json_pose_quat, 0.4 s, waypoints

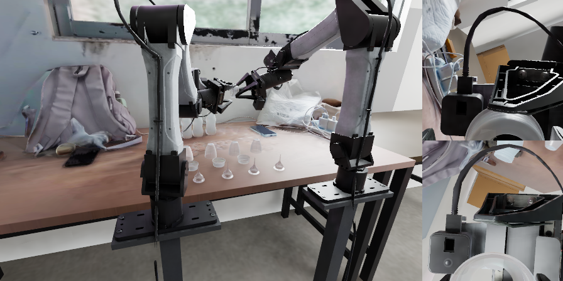R 355 -51 230, 16 93 -34, -92 1 -40, 43. L 359 -25 225, 40 -91 7, -32 -7 95, 60. Camera -369 230 324, 91 -23 -34, -24 -97 0
{"right": {"position": [0.355, -0.051, 0.230], "rotation": [0.510, -0.651, 0.497, 0.264], "gripper": 0.043}, "left": {"position": [0.359, -0.025, 0.225], "rotation": [0.681, 0.682, 0.030, 0.263], "gripper": 0.060}}

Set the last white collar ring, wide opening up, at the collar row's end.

{"right": {"position": [0.338, -0.089, 0.193], "rotation": [0.456, -0.789, 0.376, 0.167], "gripper": 0.032}, "left": {"position": [0.400, 0.054, 0.214], "rotation": [0.547, 0.799, -0.008, 0.250]}}
